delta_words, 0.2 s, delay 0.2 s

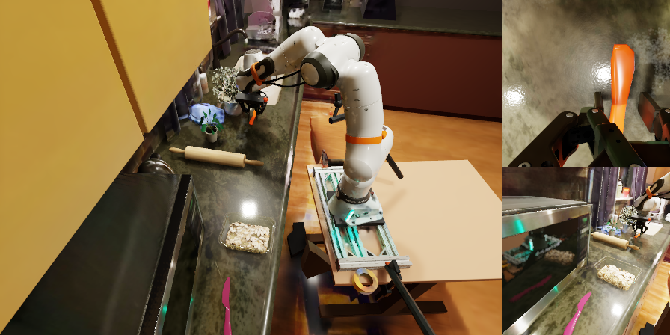R 9 830 1147, 0 100 0, -97 0 26, 40. Camera 841, 0 73 69, 100 0 0

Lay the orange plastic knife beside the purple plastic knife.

R right 1 up 1 near 1 close 40
